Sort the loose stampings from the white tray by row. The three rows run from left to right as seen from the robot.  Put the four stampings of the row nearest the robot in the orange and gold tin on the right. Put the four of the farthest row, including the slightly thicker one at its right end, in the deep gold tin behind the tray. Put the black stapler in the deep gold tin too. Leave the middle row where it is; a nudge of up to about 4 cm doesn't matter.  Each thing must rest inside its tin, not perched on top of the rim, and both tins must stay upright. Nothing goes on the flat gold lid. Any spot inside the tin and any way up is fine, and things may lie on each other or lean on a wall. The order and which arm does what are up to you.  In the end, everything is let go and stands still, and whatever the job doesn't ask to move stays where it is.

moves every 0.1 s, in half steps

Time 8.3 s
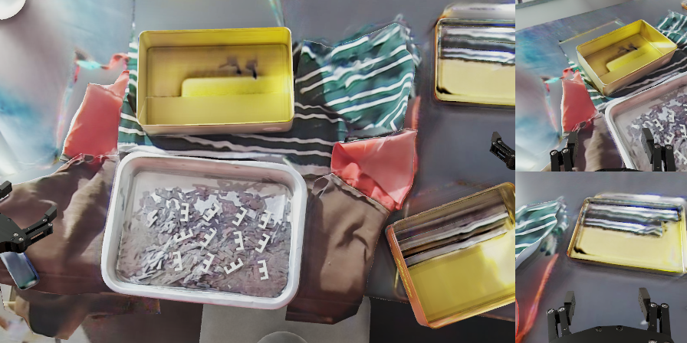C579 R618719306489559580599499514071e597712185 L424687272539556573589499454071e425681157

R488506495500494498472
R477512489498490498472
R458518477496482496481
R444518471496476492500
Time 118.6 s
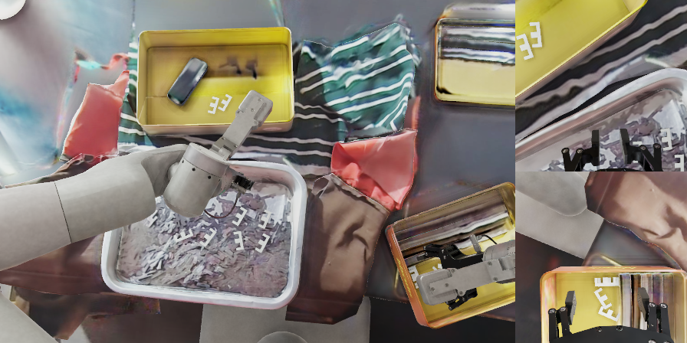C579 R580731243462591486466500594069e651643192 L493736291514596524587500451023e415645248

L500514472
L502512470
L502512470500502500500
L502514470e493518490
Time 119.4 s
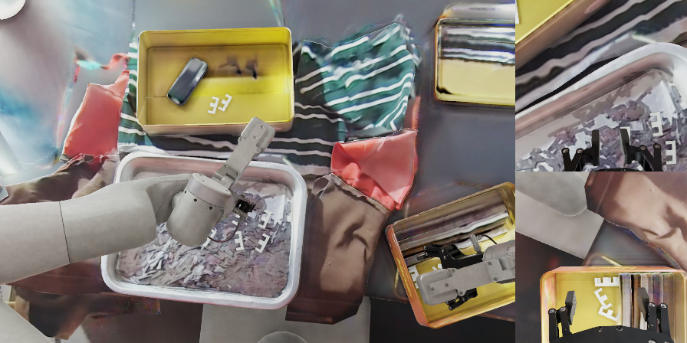C579 R580731243462591486466500594069e651643192 L494740282514596524587500450023e413649246

L501508482
L501508482
L501508484
L501508484
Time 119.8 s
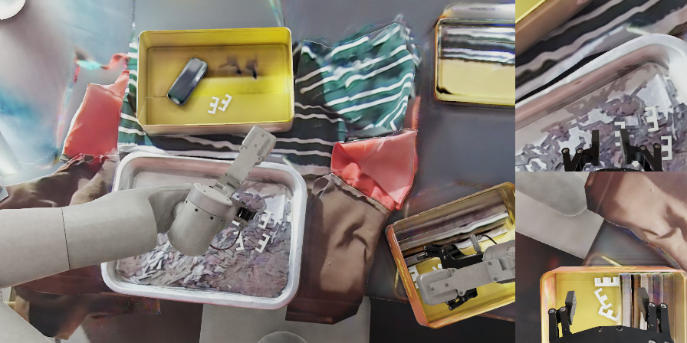C579 R580731243462591486466500594069e651643192 L494741279514596524587500450023e413650246

L499508486498502500500
L499508486
L499506486
L501506488
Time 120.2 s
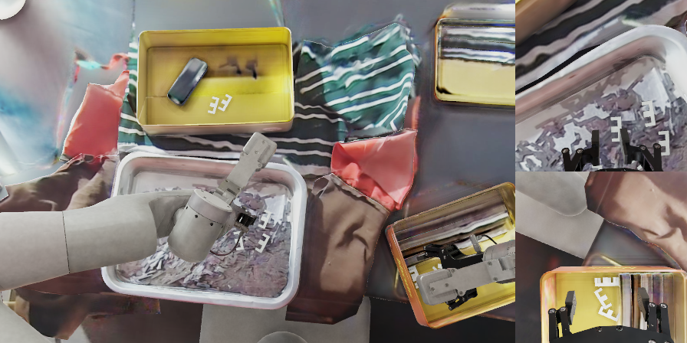C579 R580731243462591486466500594069e651643192 L494742277514596524586500449023e413650245

L499506490
L499506490
L499504490
L499504492
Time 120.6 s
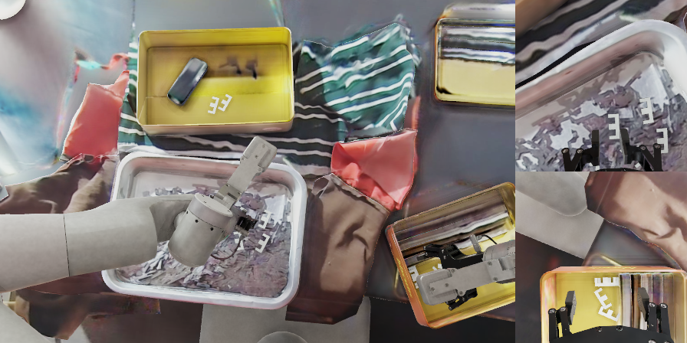C579 R580731243462591486466500594069e651643192 L495743275514596524586500449023e413651245

L500504494
L499504492
L501504492e500512496
L499506492e500512496
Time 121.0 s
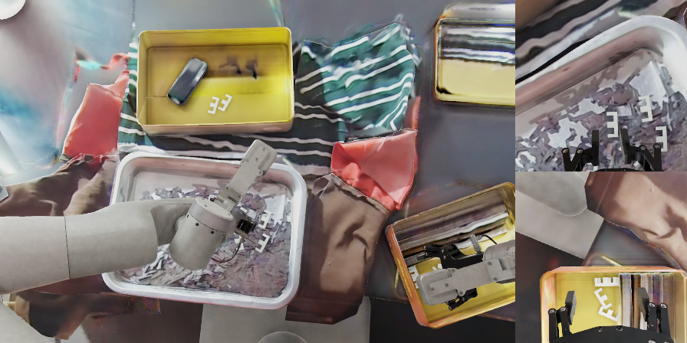C579 R580731243462591486466500594069e651643192 L495743274514596524586500449023e412652245

L501504492
L501504492
L501504492
L499504492
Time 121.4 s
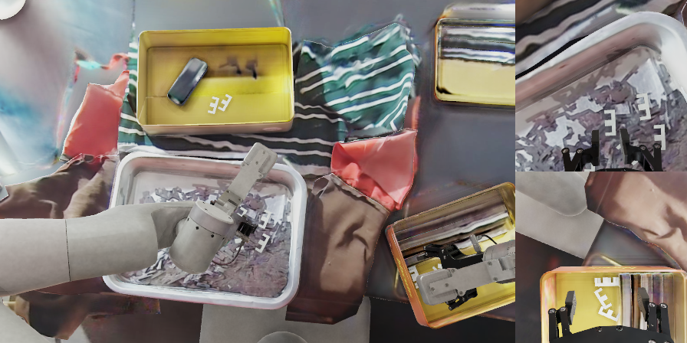C579 R580731243462591486466500594069e651643192 L495744273514596524586500449023e412653244

L499504492
L500504494
L500502496
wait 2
L502510504
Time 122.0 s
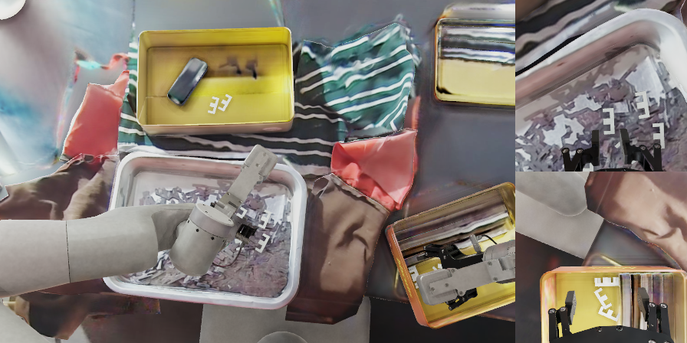C579 R580731243462591486466500594069e651643192 L495744272514596524586500449023e412653245

L504516508
L507522510
L507522510
L502524506
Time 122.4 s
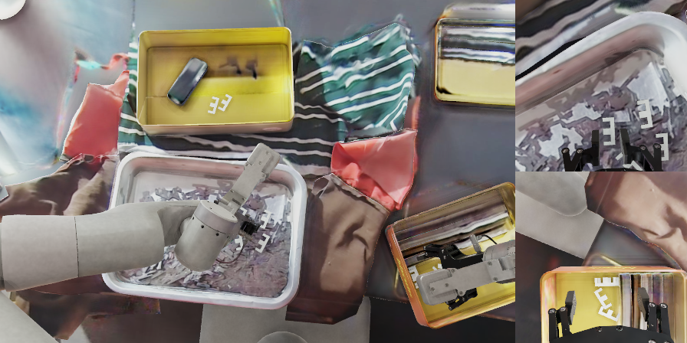C579 R580731243462591486466500594069e651643192 L496748274514596524586500449023e414655246

L500524504
L500516500
L500512500
L500512502
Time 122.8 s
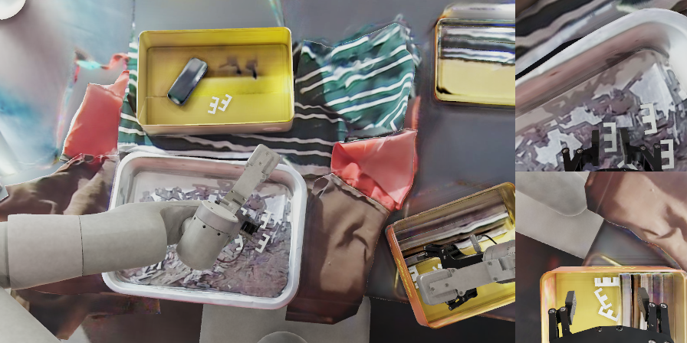C579 R580731243462591486466500594069e651643192 L496751274514596524586500449023e415656247

L500512500
L500512500
L500510500
L500508502
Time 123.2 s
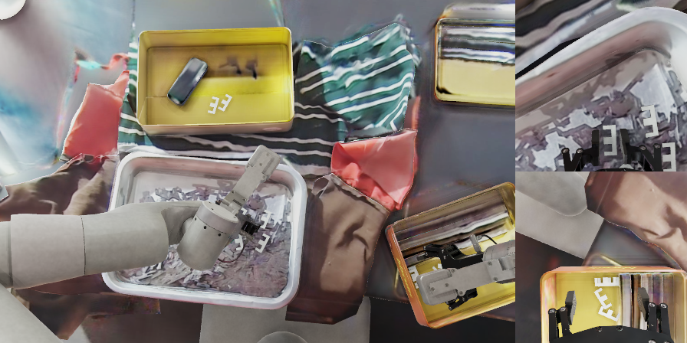C579 R580731243462591486466500594069e651643192 L496752274515596524586500449022e415657247

L500508500500500502490
L498508500500500502490
L494498500500500502494
L494488500
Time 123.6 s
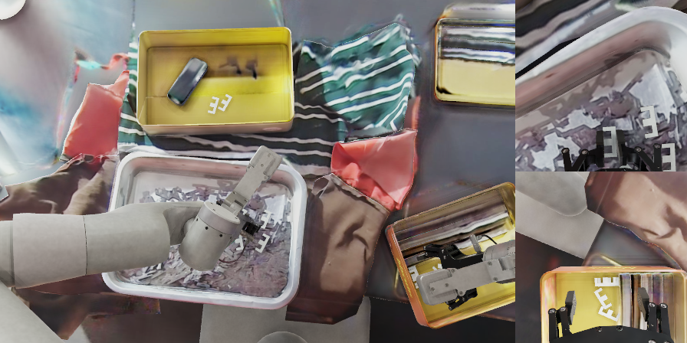C579 R580731243462591486466500594069e651643192 L496752274514596524586500449013e415657247

L498480500e491500491
L500474502e491500491
L500476502
L500476502
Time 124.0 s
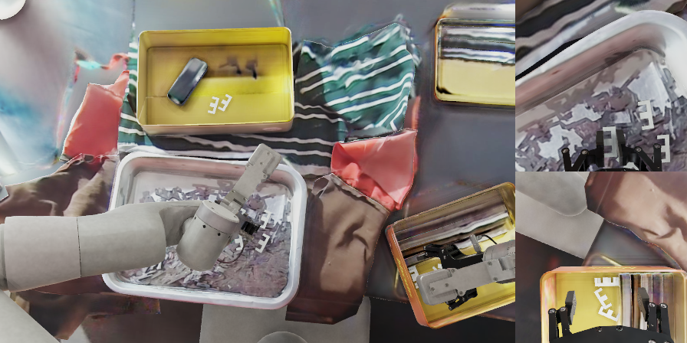C579 R580731243462591486466500594069e651643192 L496748274514596524586500449013e414656246

L500484504
L502494504
hold
hold
L500496506
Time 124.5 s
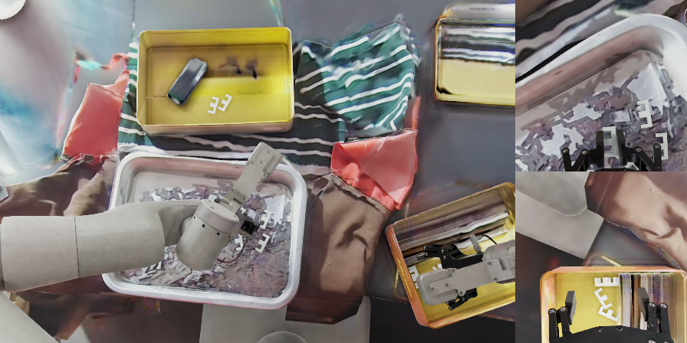C579 R580731243462591486466500594069e651643192 L496746274514596524586501449013e414655246

L501492512
L499488520
L500486526
L500486530
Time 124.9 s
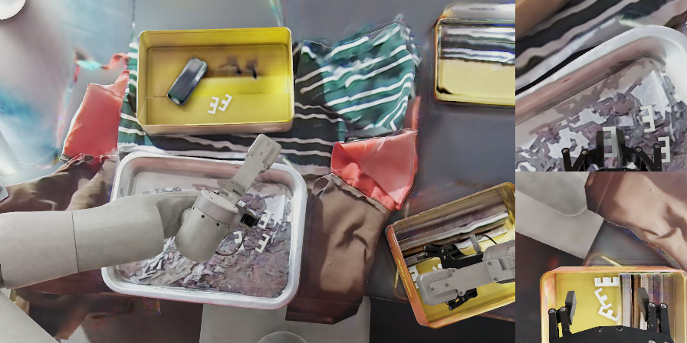C579 R580731243462591486466500594069e651643192 L496745277514596524586500449013e414654246

L500486530
L500486530
L502486528500498500500
L502486528
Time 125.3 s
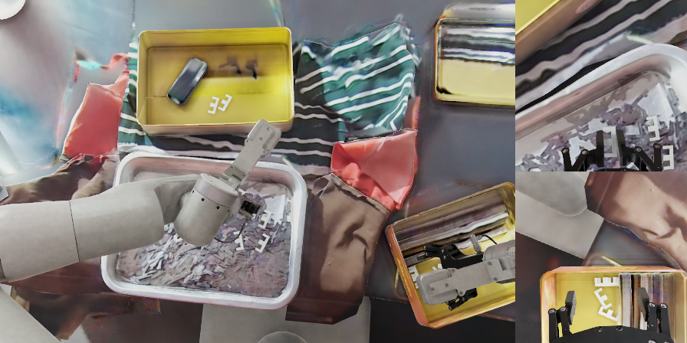C579 R580731243462591486466500594069e651643192 L496742282514596523586500449013e415653247

L500486530
L500486530
L500486528e502504502
L502486528e502506502
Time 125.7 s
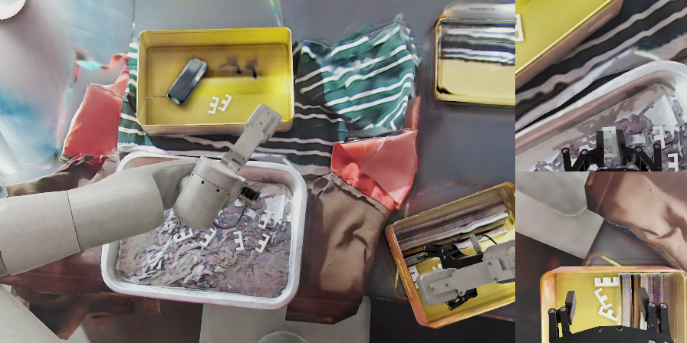C579 R580731243462591486466500594069e651643192 L496739287513596524586501449013e415652248

L500488526
L500488528500498500500
L500486528
L502486528
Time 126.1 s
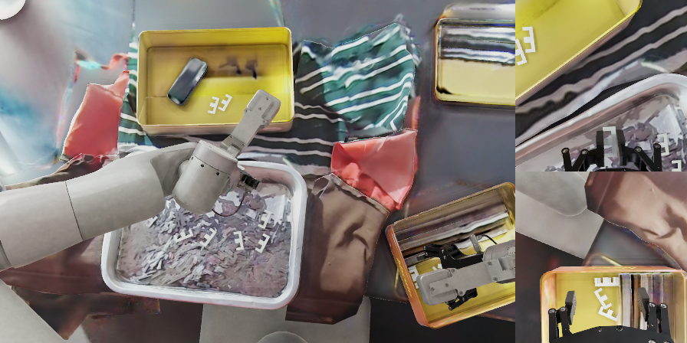C579 R580731243462591486466500594069e651643192 L496737293513596524587500450013e416652249

L502486530
L502486530
L500486530502498500500
L500488528
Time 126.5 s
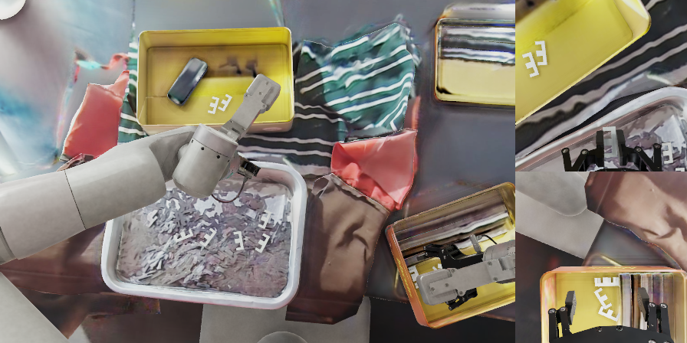C579 R580731243462591486466500594069e651643192 L496734298513596524587501450013e418651251

L500488528e506506504
L502488528e506508506
L502492528
L500492528
